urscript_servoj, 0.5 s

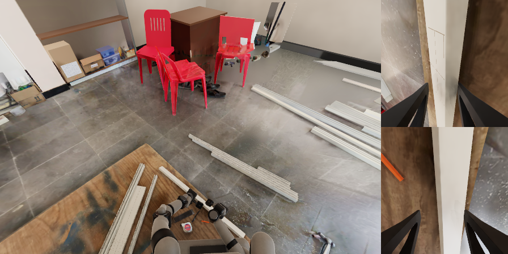R joints 15 9 -31 -109 -101 73 -97, 350 -94 50, -1 1 -100, 74 -67 -1, 57. L joints -40 12 -82 -43 -34 1 -9, 507 81 33, 48 -27 -83, -63 56 -54, 38. Camera -48 72 1340, 70 1 -71, -1 -100 -3
servoj([0.2701, 0.1587, -0.5458, -1.8959, -1.7667, 1.2748, -1.6909]) # right
rq_move(93) # right
servoj([-0.7066, 0.2063, -1.4280, -0.7574, -0.5894, 0.0170, -0.1635]) # left
rq_move(148) # left

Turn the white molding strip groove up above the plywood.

servoj([0.2522, 0.1205, -0.5484, -1.8537, -1.7649, 1.2753, -1.6699]) # right
rq_move(85) # right
servoj([-0.8934, 0.4960, -1.5980, -1.2165, -0.4346, 0.1770, -0.2013]) # left
rq_move(145) # left
